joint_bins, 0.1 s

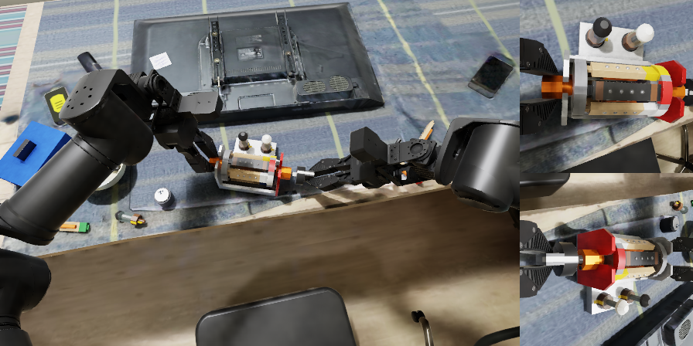R joints -59 -78 69 -128 -59 38 25, 413 -143 56, 24 61 -75, 94 -33 3, 14. L joints -76 36 -74 -85 4 31 -87, 494 98 65, -12 -29 -95, -95 30 3, 29. Camera 184 30 691, 38 -7 -92, -17 -98 0

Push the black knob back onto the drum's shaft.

127 130 128 128 127 130 127 0 128 128 128 128 128 128 128 0
